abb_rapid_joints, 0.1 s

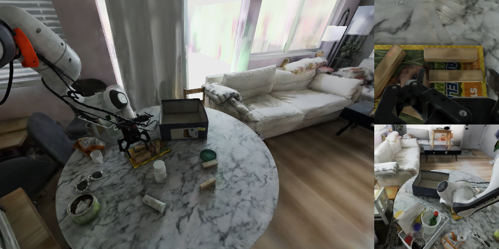R joints 0 35 10 -109 -42 120 -34, 550 -22 25, -19 -53 -83, -94 33 0, 88. Camera 239 -525 582, 68 47 -57, 57 -82 0
MoveAbsJ [0.0,35.4,9.5,-108.7,-41.6,119.7,-33.8], vmax, fine, tool0;
g_MoveTo 88.2;

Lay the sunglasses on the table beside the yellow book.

MoveAbsJ [-0.5,32.8,10.1,-109.5,-40.1,118.3,-34.4], vmax, fine, tool0;
